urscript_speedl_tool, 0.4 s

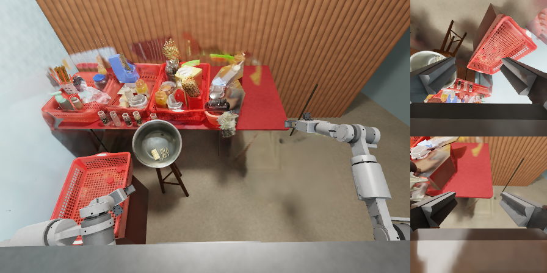R 428 728 649, -2 67 74, 100 0 3, 74. L -359 740 276, -30 87 40, -80 0 -60, 74. Base. Camera 946, -2 79 61, 100 2 0

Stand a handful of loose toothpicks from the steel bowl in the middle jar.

speedl(in_tool([0.000, 0.000, 0.000, 0.00, 0.00, 0.00]), a=5) # right
rq_move(0) # right
speedl(in_tool([0.000, 0.000, 0.000, 0.00, 0.00, 0.00]), a=5) # left
rq_move(0) # left
set_base([0.044, 0.016, -0.097])
